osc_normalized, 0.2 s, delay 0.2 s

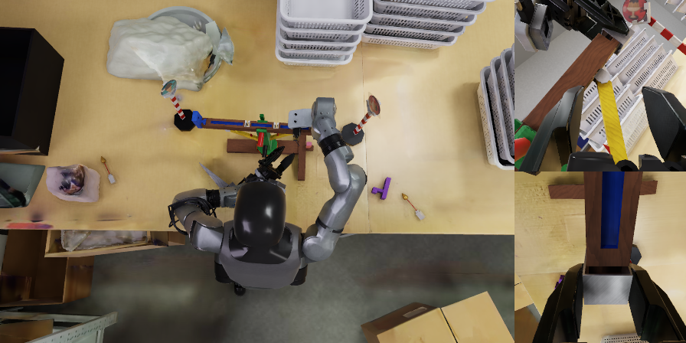R 328 -134 242, 0 -7 -100, 100 -1 0, 30. L 268 -48 195, 69 -62 38, -15 -63 -76, 46. Camera -48 9 1340, 21 2 -98, 10 -100 0

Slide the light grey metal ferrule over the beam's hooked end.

[-0.001, 0.006, 0.008, -0.027, -0.002, -0.004, 0.31, 0.000, 0.000, 0.000, 0.000, 0.000, 0.000, -0.14]
